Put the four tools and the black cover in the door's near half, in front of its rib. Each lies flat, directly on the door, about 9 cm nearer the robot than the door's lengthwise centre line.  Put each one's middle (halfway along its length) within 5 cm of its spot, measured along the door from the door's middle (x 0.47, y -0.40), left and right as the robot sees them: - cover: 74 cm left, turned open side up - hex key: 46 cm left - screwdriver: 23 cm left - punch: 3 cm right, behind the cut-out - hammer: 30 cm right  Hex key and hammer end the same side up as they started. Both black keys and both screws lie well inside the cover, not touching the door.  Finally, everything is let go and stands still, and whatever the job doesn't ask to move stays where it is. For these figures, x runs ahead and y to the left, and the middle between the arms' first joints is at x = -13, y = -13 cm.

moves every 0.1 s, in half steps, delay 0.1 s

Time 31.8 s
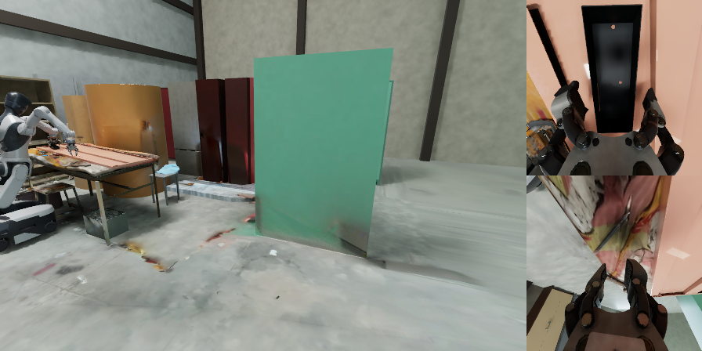C516 R000647948509599492572499569032e000519934 L000646999467590527563500578101e000548999

hold
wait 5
R498506496504514503500 L503478496
R494512492509528504500 L508456494
R494512489511532503500 L512442494
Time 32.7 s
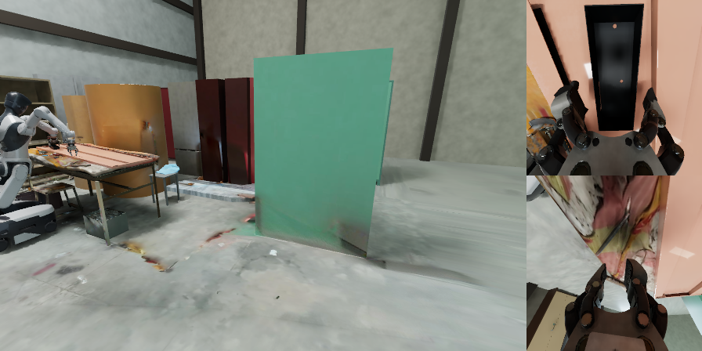C516 R000648947507600494577499564032e000520933 L000643999467591526563500578101e000545999

R495512491511532503500 L514444493
R498510492510530502500 L511450492e522464482
R498508492509524500500 L509456495e525470483
R499506494506520499500 L504462495
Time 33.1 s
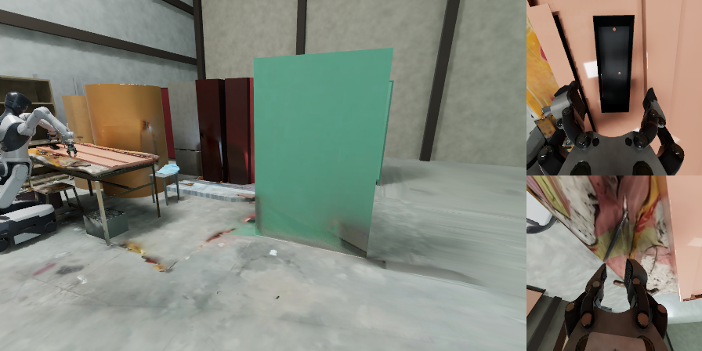C516 R000650945503600499589497545032e000521931 L000633999467591526563500578101e000538999

R499504498504512500500 L501478497
R499506498507516501500 L502494499
R495508496512528501500 Le521504496
R497506495506518499500 Le524504494
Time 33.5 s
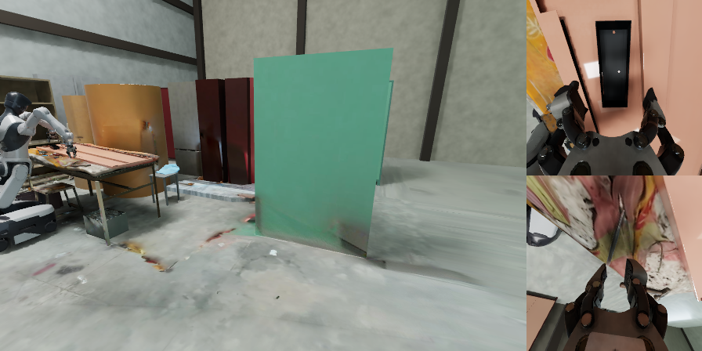C516 R000652945503600504595496532032e000521930 L000629999467591526562500578101e000535999

R497506495504516500500
R497506499507520501500
R497508495507520501500
R497506495508520498500
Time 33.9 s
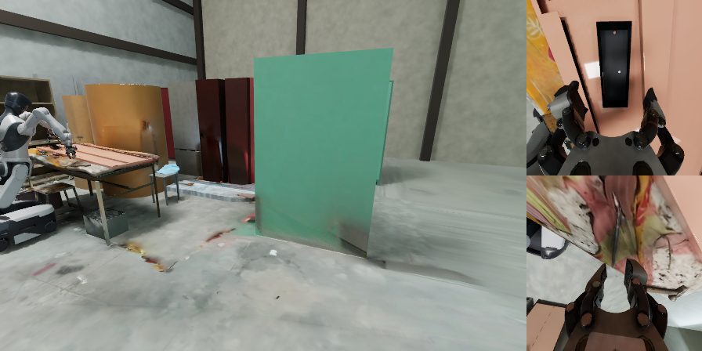C516 R000653943503600508598495518032e000522928 L000629999466590526562500578101e000535999

R497506495508520498500 Le518504495
R496506497506518499500e500498500 Le522504495
R499504498506514499500e499500503 L496498500
R499502498502506499500
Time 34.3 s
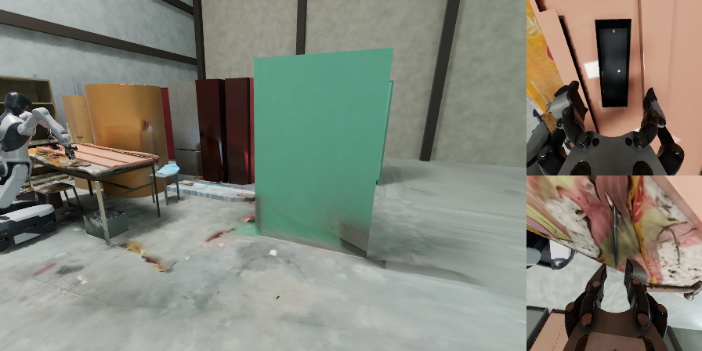C516 R000655943505599512600494504032e000522927 L000629999467591526563500578101e000536999

hold
R503498501
R504496503
R504496503
R504498503
R504498503
R504498503
R504498503
R504498503
R504498503
R504498503
R502498504
hold
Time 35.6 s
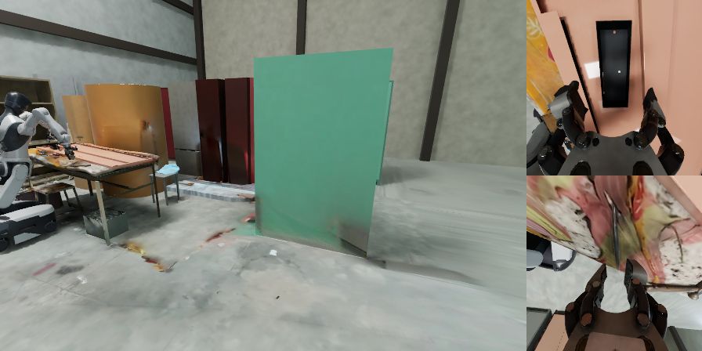C516 R000655942506599512600494502032e000522927 L000629999466590526563500578101e000536999

hold
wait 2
R501516502
R502534504
R499544503
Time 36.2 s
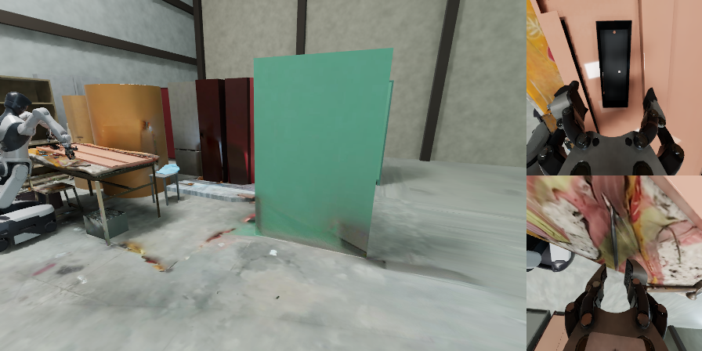C516 R000657943507599512600493502032e000523927 L000629999466590526563500578101e000536999

R497544504
R497540504
R498536501
R498524501
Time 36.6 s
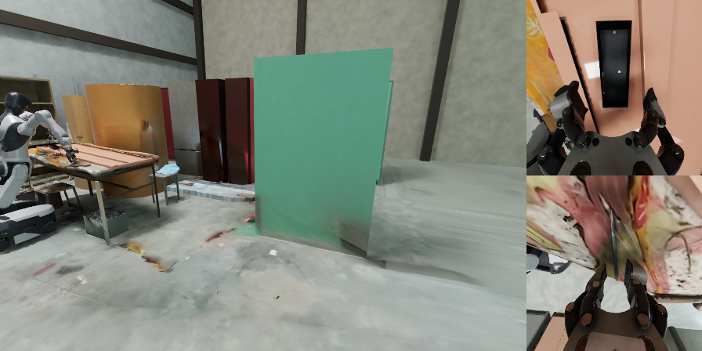C516 R000665944506599512600493502032e000529927 L000629999466590526563500578101e000536999

R498516501
R500508500500498500468
R499504498500498500468
R500502500500500500480
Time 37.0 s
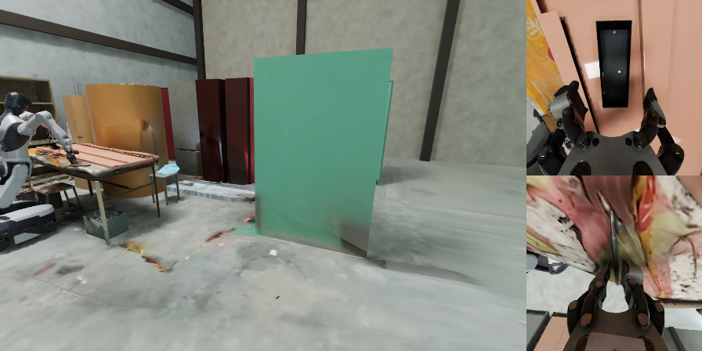C516 R000667944506599512600494503015e000531926 L000629999466590526563500578101e000536999

R498502501501500502490
R498502501501500502490
R500502500500500500490
R499480498
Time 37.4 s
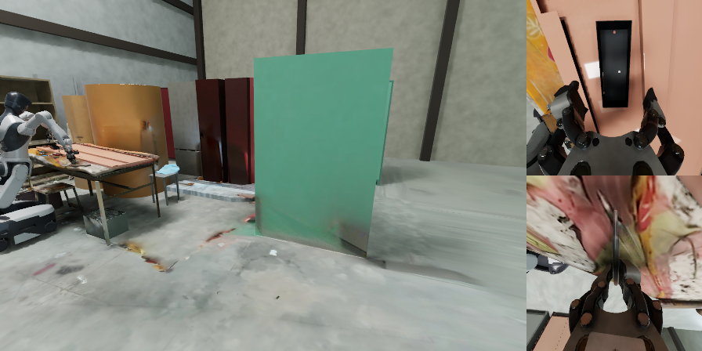C516 R000667944506599512600494503010e000531926 L000629999466590526563500578101e000536999

R497458499
R499442498
R502440499
R504464498
